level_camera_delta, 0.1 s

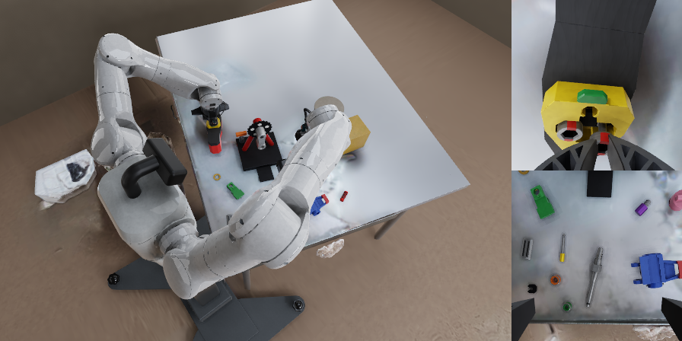R 127 865 498, -17 98 14, 95 12 30, 89. L -194 1107 906, -12 95 30, -97 -4 -26, 17. Camera 1199, 0 86 51, 100 0 0

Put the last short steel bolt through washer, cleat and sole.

R500500500500500500500 L504499501500494501483
